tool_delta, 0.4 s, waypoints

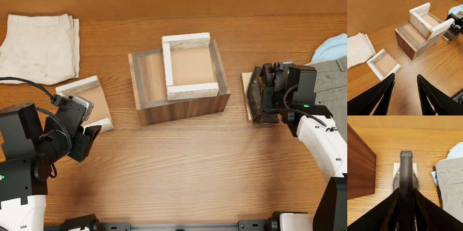R 282 788 370, -3 77 63, 100 -1 5, 26. L -202 648 218, 34 71 62, 88 0 -48, 46. Camera 907, -1 94 35, 100 1 0

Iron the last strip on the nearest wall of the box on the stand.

R493500503499496500528 L500500500500500500499
